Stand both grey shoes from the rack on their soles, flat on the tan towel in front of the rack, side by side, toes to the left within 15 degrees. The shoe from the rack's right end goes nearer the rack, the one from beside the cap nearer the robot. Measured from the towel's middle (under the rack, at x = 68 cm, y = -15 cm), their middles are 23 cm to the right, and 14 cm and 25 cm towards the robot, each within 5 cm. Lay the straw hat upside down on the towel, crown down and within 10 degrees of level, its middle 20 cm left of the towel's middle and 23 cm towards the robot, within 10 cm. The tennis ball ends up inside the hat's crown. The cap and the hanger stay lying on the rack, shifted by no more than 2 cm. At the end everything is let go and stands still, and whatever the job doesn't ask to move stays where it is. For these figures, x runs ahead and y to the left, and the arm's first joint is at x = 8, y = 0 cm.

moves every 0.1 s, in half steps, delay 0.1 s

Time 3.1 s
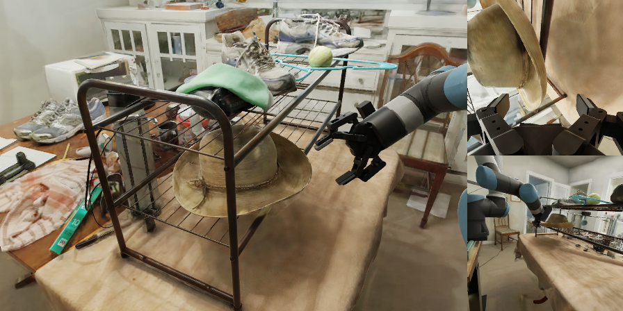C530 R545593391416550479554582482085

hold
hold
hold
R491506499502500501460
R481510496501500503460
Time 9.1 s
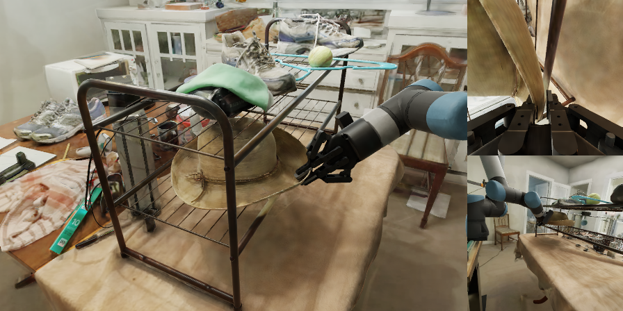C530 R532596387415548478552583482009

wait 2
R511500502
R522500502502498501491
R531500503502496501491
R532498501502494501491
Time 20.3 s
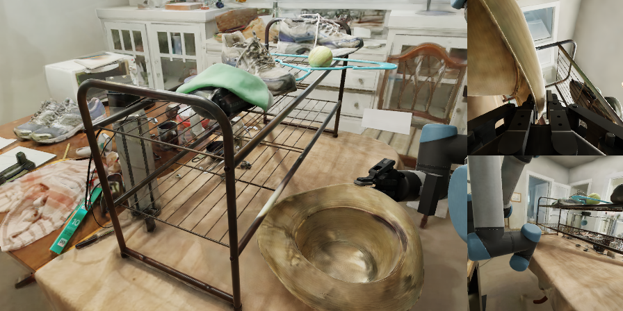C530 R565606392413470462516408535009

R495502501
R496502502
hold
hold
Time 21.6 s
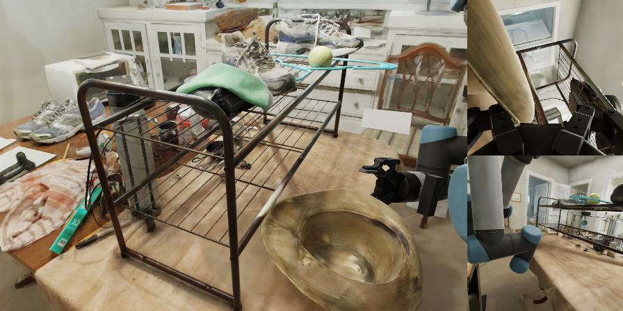C530 R566608393412470462516408534072

R510506503498500499507
R510504503
R510504503
R510502503
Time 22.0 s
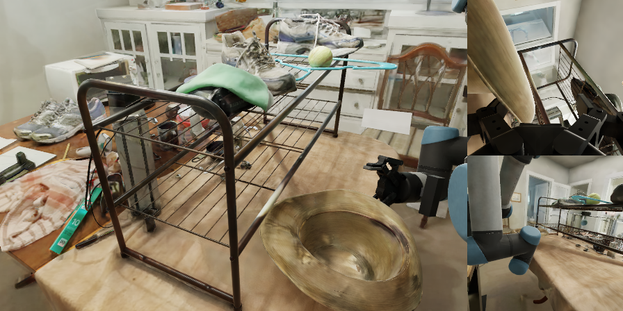C530 R567609393412470462516408535085

R508502502
R507502504
R507504504
R508504502
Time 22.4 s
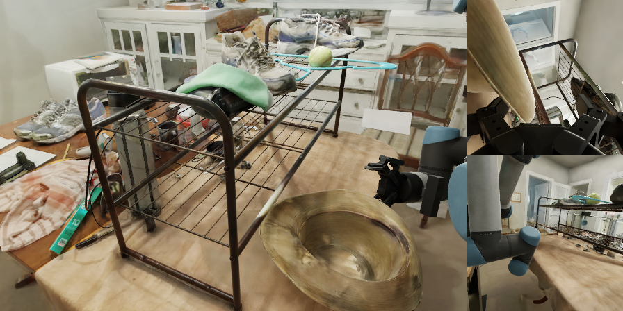C530 R568609394412471462516408535085

R508502502
R508502502
R508502502
R508502502
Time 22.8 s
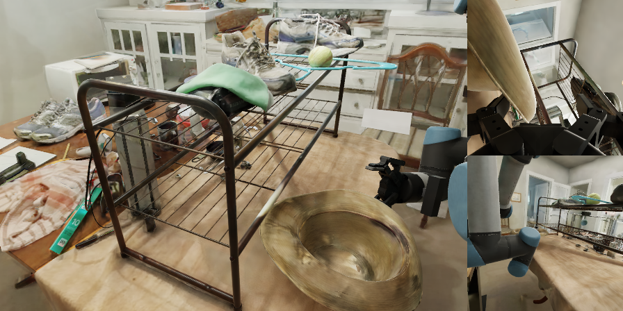C530 R569610394412471462516408535085

R508502502
R508502502
R506502501
R505502503
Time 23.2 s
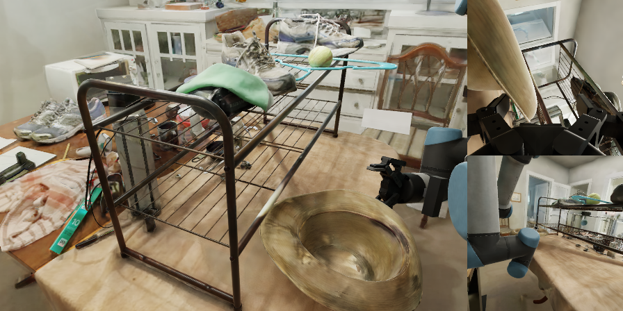C530 R569610394412471462516408535085

R503502502
hold
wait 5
R505500508506500501500
R519502530525500501500
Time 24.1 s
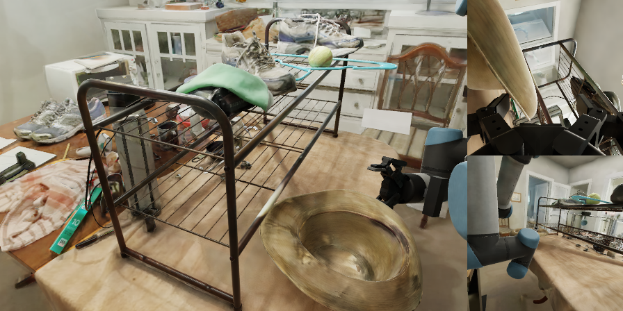C530 R570610395412470462516408535085

R538500565554500500500
R559492604583500499500
R579476637607496497500
R595452663624490496500
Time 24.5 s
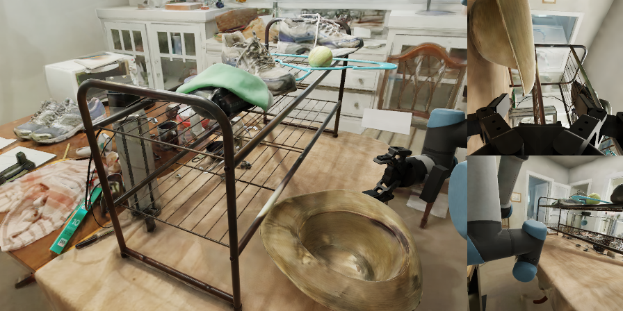C530 R577610408412486454516401501085

R608420680637482494500
R617380688642474493500
R621340686644466489500
R618302672641460483500
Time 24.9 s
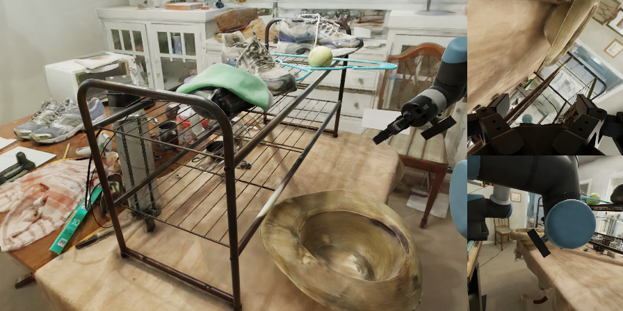C530 R597595440419531450518432429085

R610274651633456478500
R596262619619456474500
R580266588604458472500
R561288558585464472500
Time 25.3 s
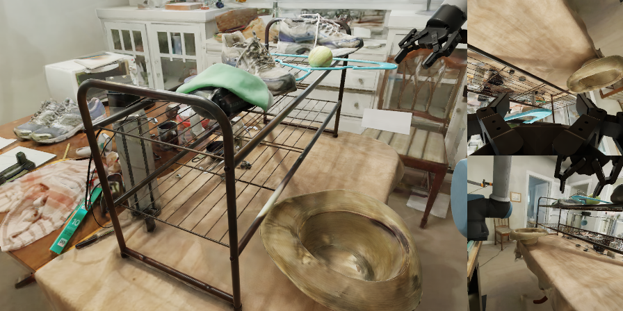C530 R616556466437573474537499407085

R542326535564472476500
R525386517538482483500
R510446503519492493500
R503484499505496499500
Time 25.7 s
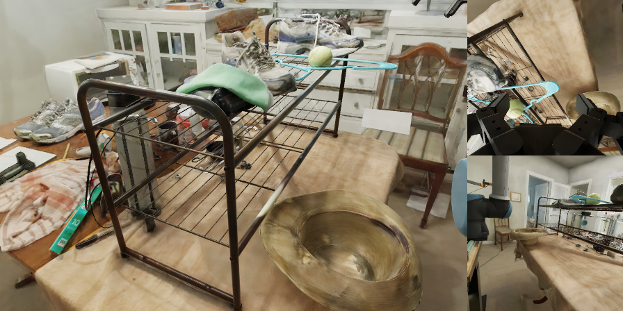C530 R623529472450587494553525419085

R499494497
R500494500
R498496499
hold
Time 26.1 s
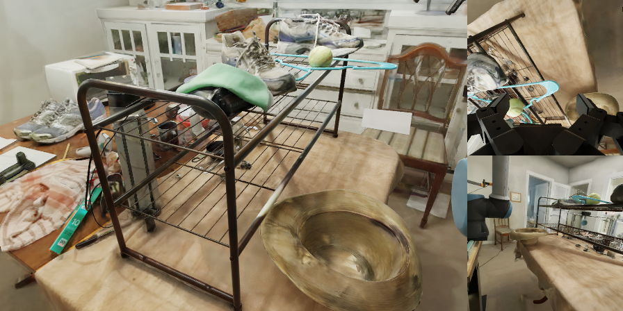C530 R623528472451587495554526420085

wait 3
R485504502504492498500
R449518507513472489500
R398536510525440478500
R346550512538412469500
R311554507545394464500
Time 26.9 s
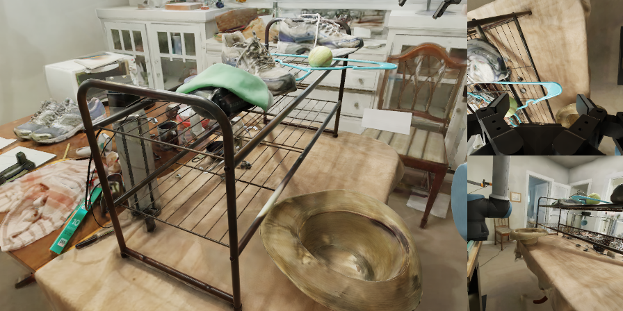C530 R612531473460591494573528437085

R291552497548388464500
R288544486548388464500
R305532478543400468500
R341522473534418474500
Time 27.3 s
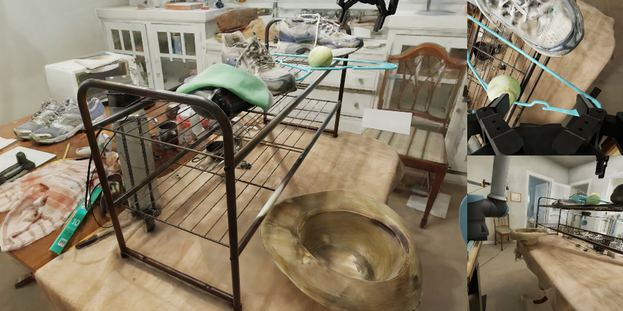C530 R576540473483599503598516505085

R395512476522448483500
R450506486510476492500
R487502494501494498500
hold
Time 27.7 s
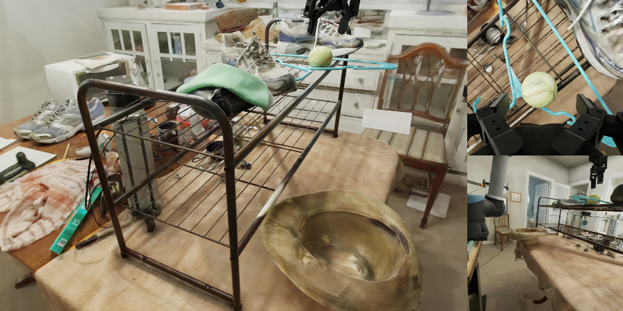C530 R559542470491599512593504536085

hold
hold
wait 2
R497512501
R496522500
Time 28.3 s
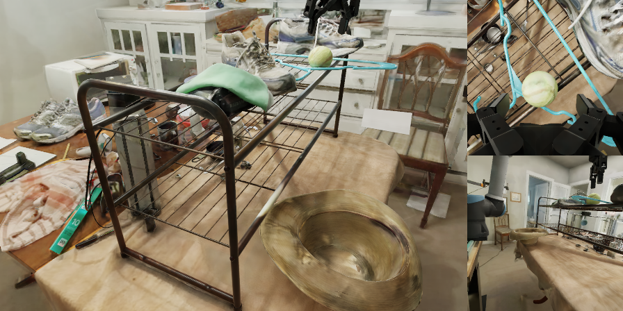C530 R559542470491599511593505537085

R494532499
R494532499
R496522500
R496520500
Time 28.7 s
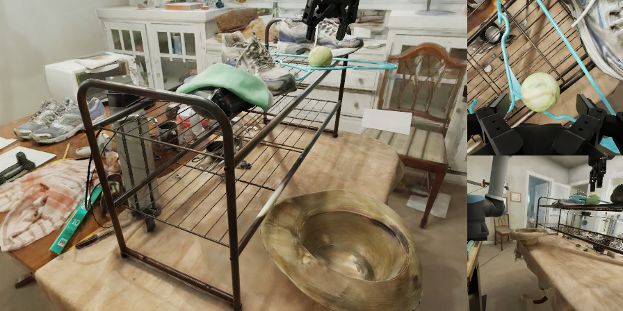C530 R558546470491599511593505537085

R497522498
R495524497
R495522497
R494520499
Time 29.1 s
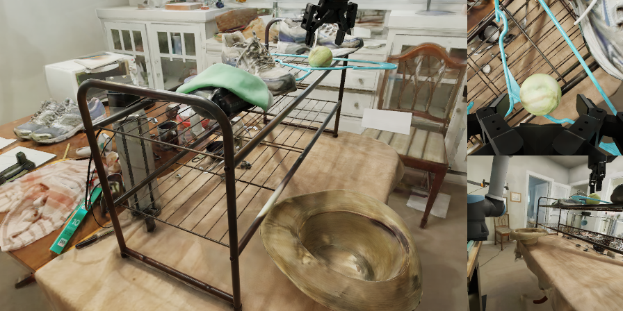C530 R558549470491599512593505537085

R497520498
R497518498
R497518498
R497516498
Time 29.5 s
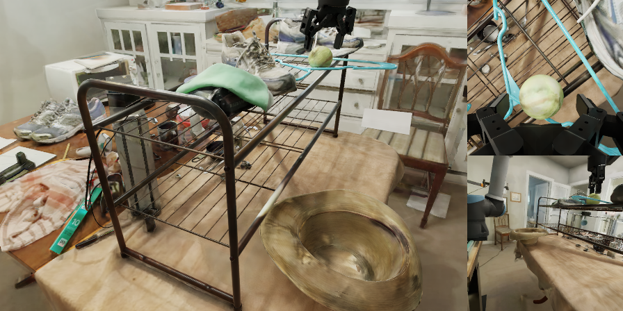C530 R557552470491599512593505537085

R497516498
R497514498
R497514498
R497512498
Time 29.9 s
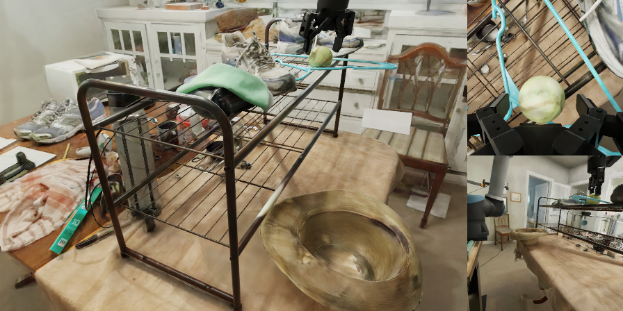C530 R557553470491599512593505537085

R499510497
R498510499
R499510497
R498510499
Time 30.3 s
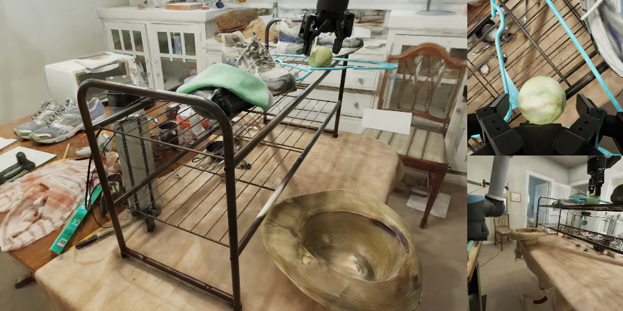C530 R557555470491599511593505537085

R498510496
R497510498
R498510496
R498510499
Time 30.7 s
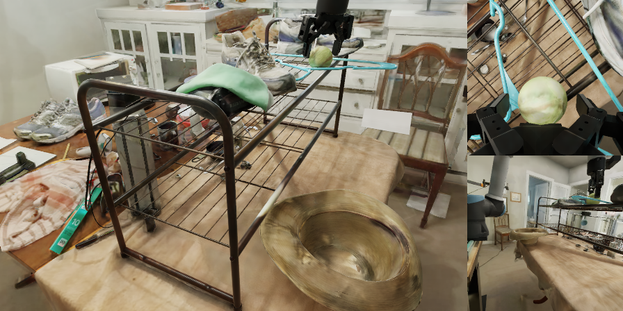C530 R557556470491599511593505537085

R499510497
R498508499
R498508496
R498508499
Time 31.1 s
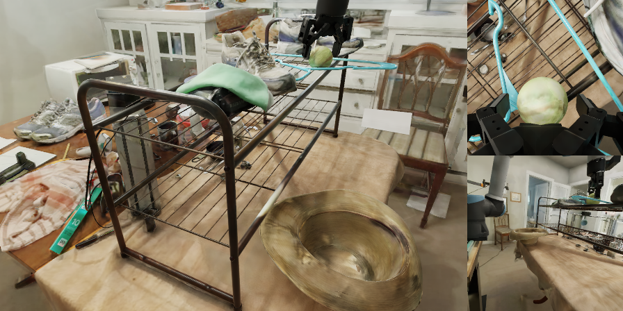C530 R557557470491599511593505537085

R498506499
R498504499
hold
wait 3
R500502500500500500460
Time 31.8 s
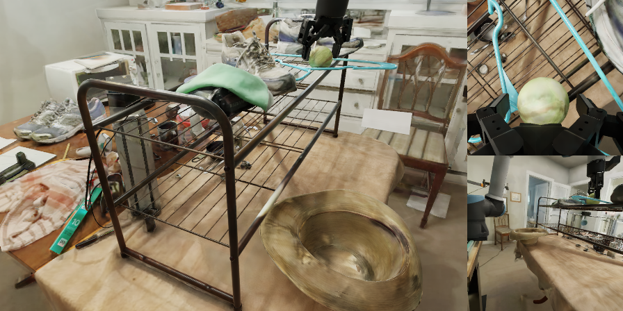C530 R556557470491599511593505537085

R500502500500500500460
R500500500500500500460
R500500500500500500460
R501496498500500500460
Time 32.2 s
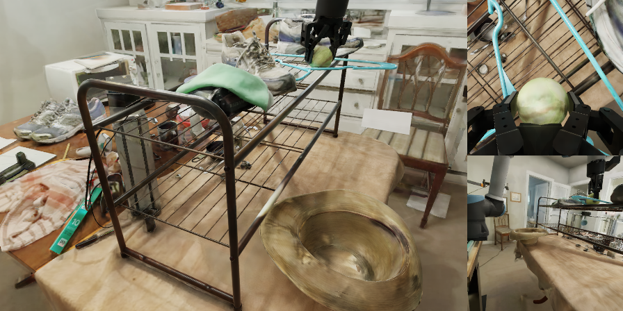C530 R556557470491599511593505537060

R500496500500500500460
R501496498500500500460
R500496500
R500486500
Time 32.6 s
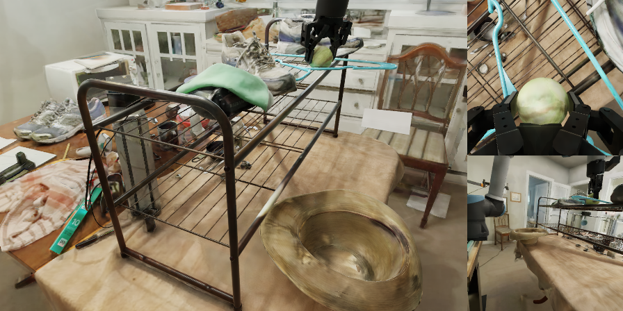C530 R556557469491599511593505537060

R500476500
R500468500
R500464500
R502464501
R501462503
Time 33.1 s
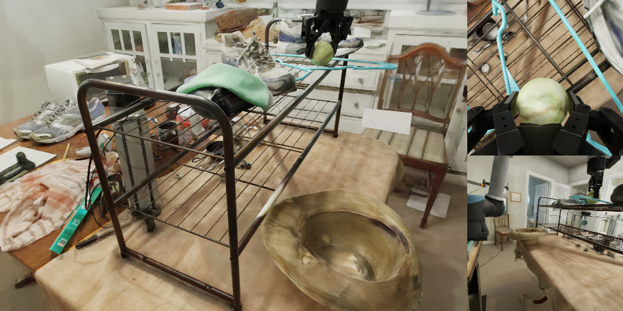C530 R556554469491599510593505537060

R501462503
R501460503
R500470500
R502480501
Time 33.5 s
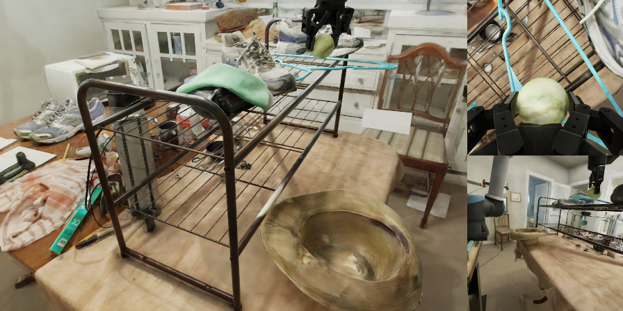C530 R556549469491599510593505537060

R502488501
R502490501
R502490501
R502490501
R502492501
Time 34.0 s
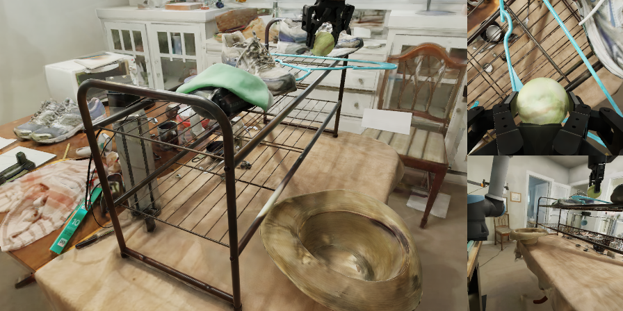C530 R556548469491599511593505537060

R501496503
hold
hold
hold
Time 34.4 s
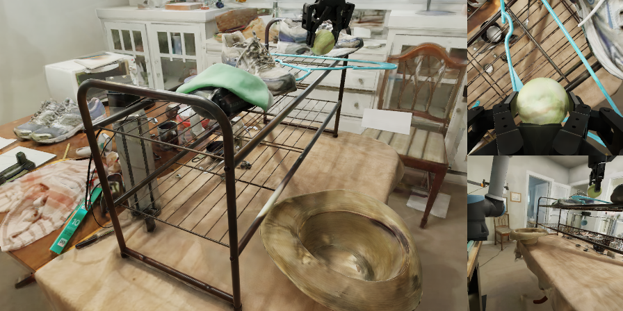C530 R556547469491599511593504537060

hold
R504496481
R514486431503494502490
R525478366504488505490
R532480316505482508490
R533492303503482507490
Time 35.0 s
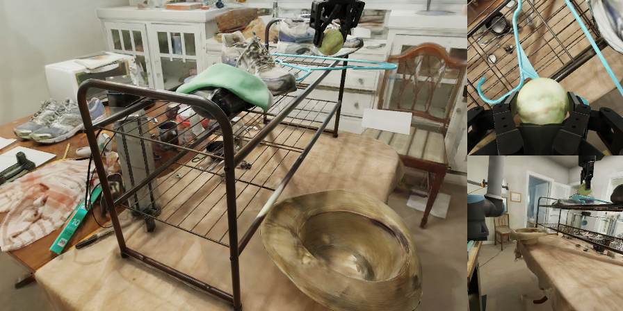C530 R559544454489599512591505541060

R528508323504484505490
R520514379502488504490
R509512442503494502490
R503506483
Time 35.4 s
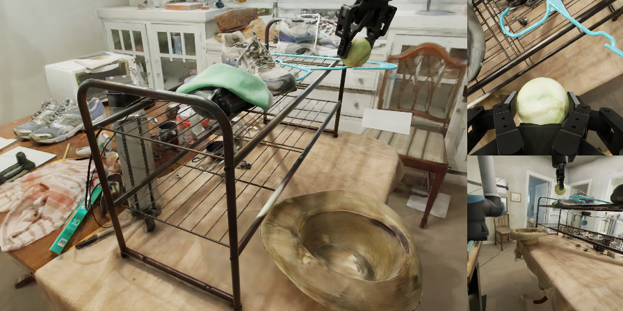C530 R564545427484598513587507549060

R499506497
R499504497
R499504497
R499506497
R499504497
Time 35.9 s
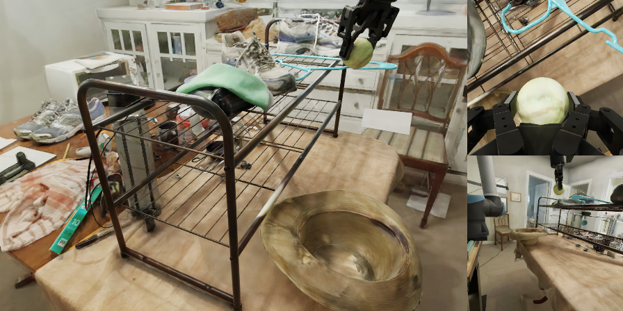C530 R564545426484598514587507550060

hold
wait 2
R492514493
R476550478498494499490
R452598452497488498490
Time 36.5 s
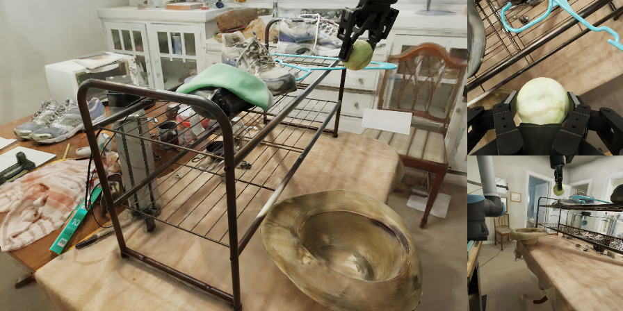C530 R563547425484598514586507550060

R435646418496482495490
R430678385495480492490
R436696351495476492490
R453694327496474491490
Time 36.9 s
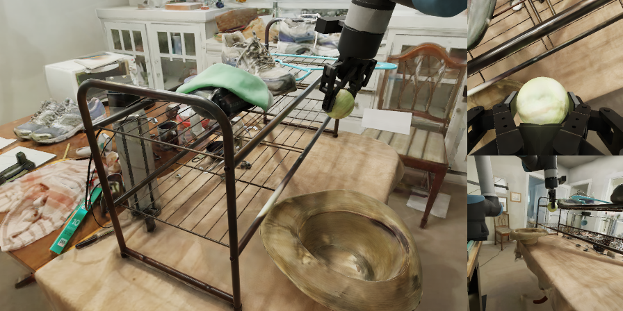C530 R552573409486599510581506559060

R476682312498474492490
R498660314498476492490
R516630332499480495490
R524594365499484495490
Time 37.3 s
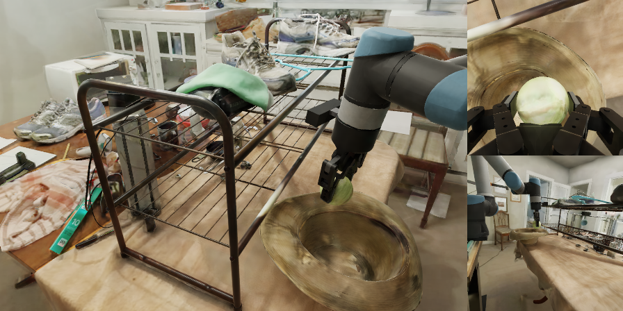C530 R549604376489599506571503571060

R521556415500490496490
R511524462
R502506492
hold
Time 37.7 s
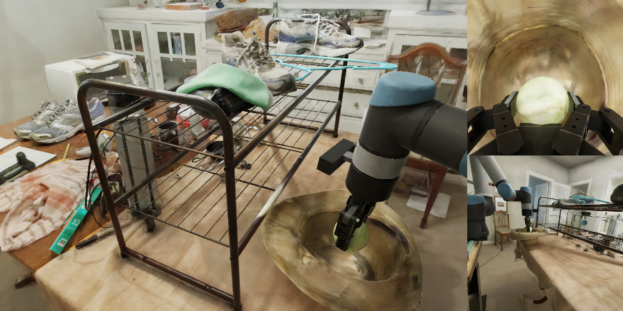C530 R552614362491599506567502575060

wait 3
R499508502
R497518501
R497528501
R497528501
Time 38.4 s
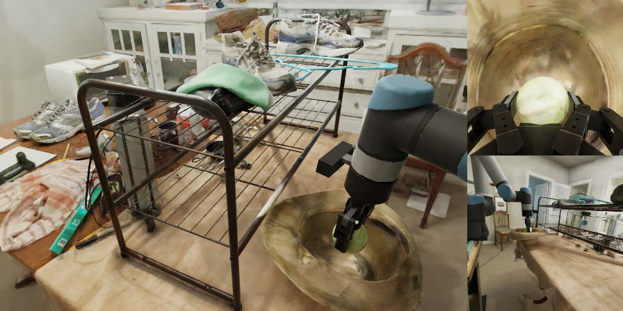C530 R551616362491599506567502575060

R500518500
R500516500
R501516498
R500520500
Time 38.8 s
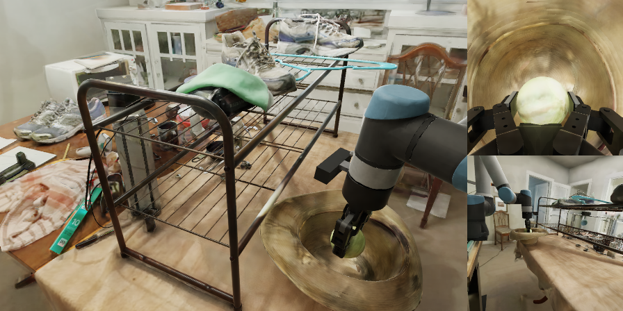C530 R551620362491599506567502575060

R501518498
R500516500
R501516498
R499514497
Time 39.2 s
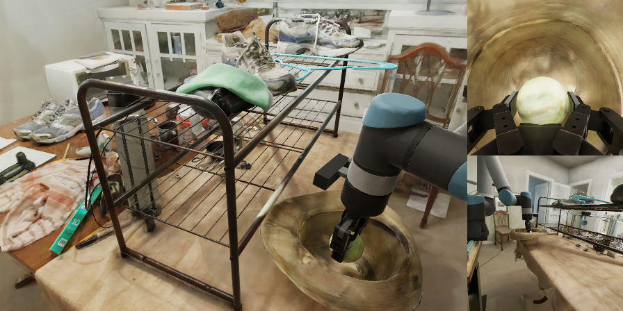C530 R551623362491599506567502575060

R499514497
R501512498
R500510500
R501510498
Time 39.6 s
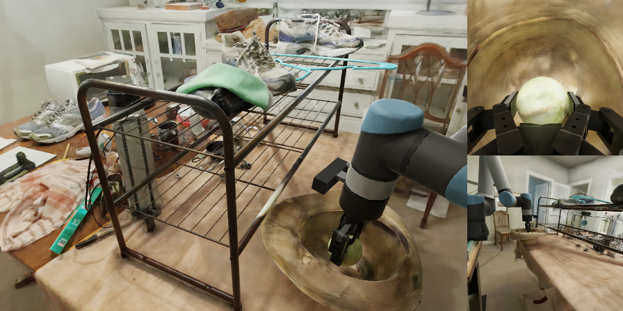C530 R550625362491599506567502575060

R500510500
R502508501
R500506500
R500506500
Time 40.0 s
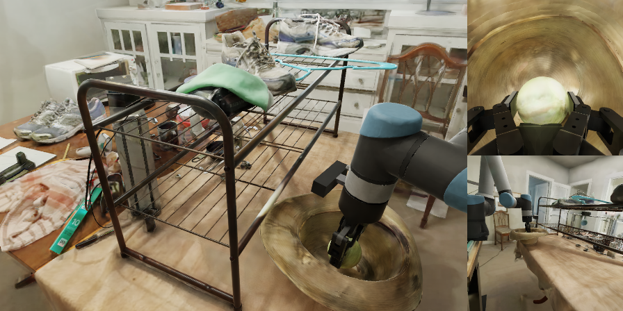C530 R550626362491599506567502575060

R500506500
R502506501
R502506501
R502506501
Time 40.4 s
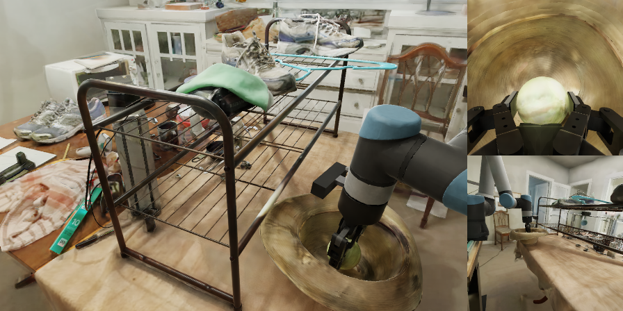C530 R550627362491599506566502575060

R500506500
R500506500
R502508501
R502506501
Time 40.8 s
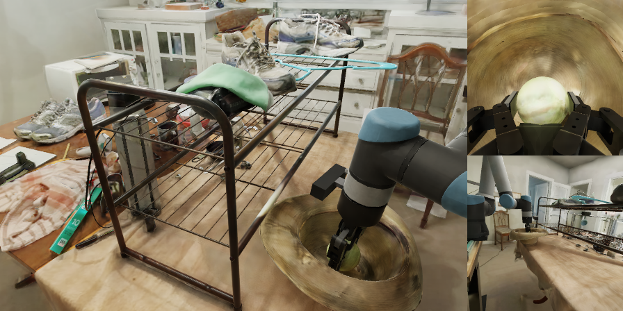C530 R550628362491599506566502575060

R503506499
hold
hold
hold
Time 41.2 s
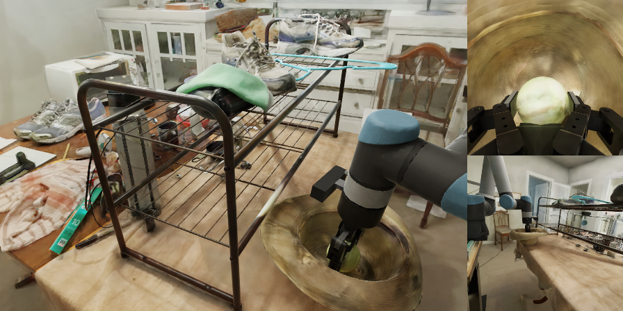C530 R550629362491599506566502575060

hold
R500500500500500500516
R500500500500500500516
R500500500500500500516
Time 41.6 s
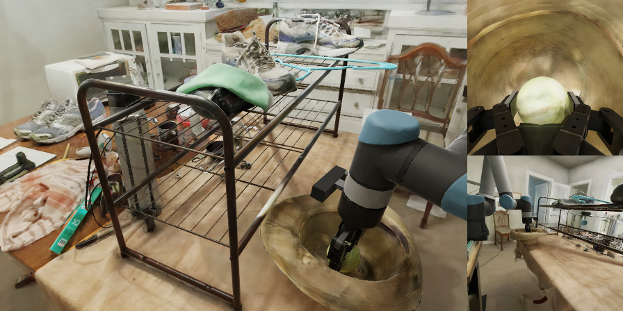C530 R550629362491599506566502575062

R500500500500500500511
R502490501
R503480499
R503472499
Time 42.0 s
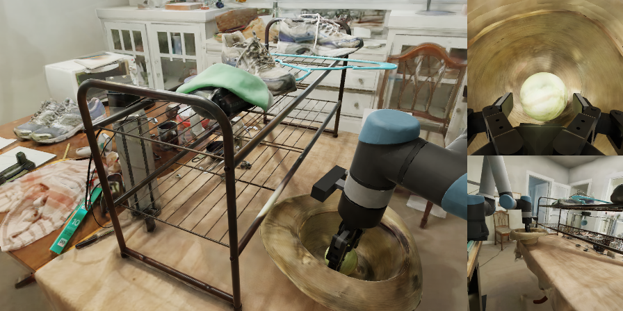C530 R551628362491599505566502575076

R500472500
R499472502
R499472502499498502500
R499480502
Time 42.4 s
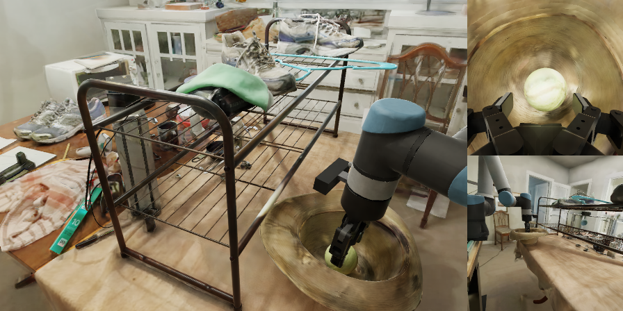C530 R551624361492600505566502575076

R498488503
R498496503
R498496503
R498498503
R498498503
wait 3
R493488508501500503500
R481454524500496512500
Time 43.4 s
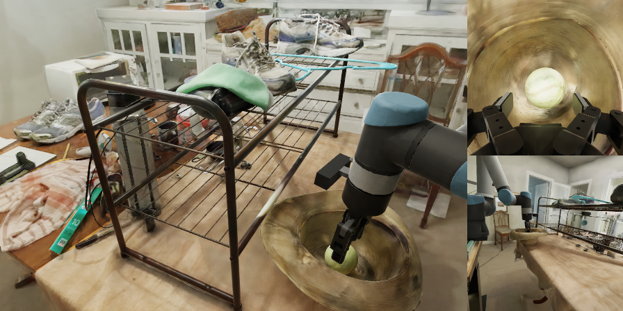C530 R551622362491599505566502575076

R468406546500492523500
R462358563500486535500
R467322566506484541500
R477306556511482544500
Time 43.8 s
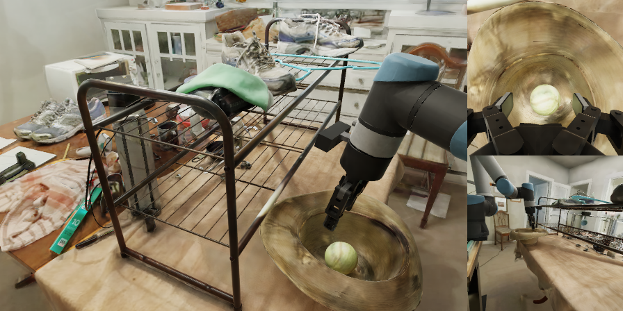C530 R546604370476597504560512579076

R489310538516484540500
R498340520515486533500
R502392508514492520500
R503452502506496509500
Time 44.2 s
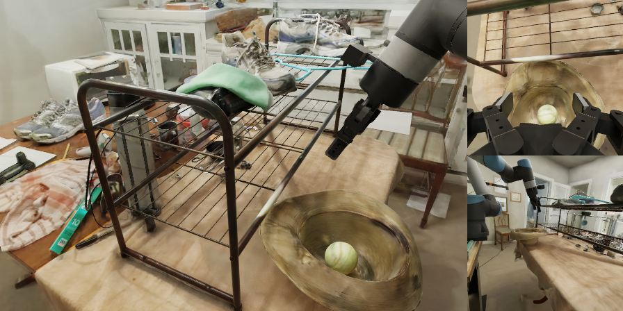C530 R544573376453588508549518585076

R502488501
hold
hold
hold
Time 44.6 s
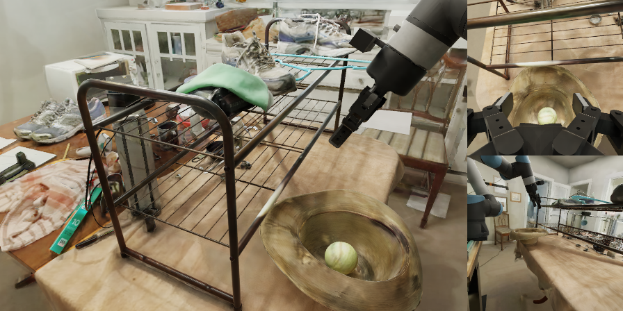C530 R544569376451587509548518586076

R498494508
R496480530502500501500
R491458565
R490438601503500502500
R491422635506500501500
R495412663508500502500
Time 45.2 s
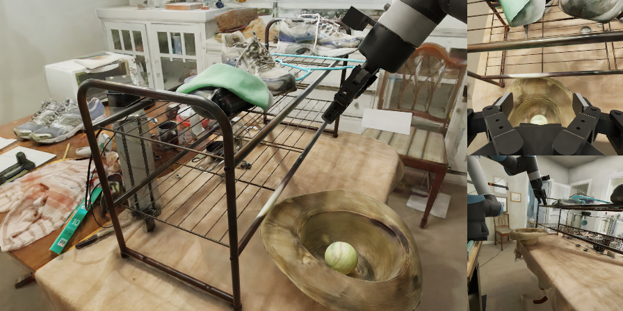C530 R543560389451586511547516587076

R501408690509500501500
R511408710509500501500
R521416723509500501500
R535422732511500502500
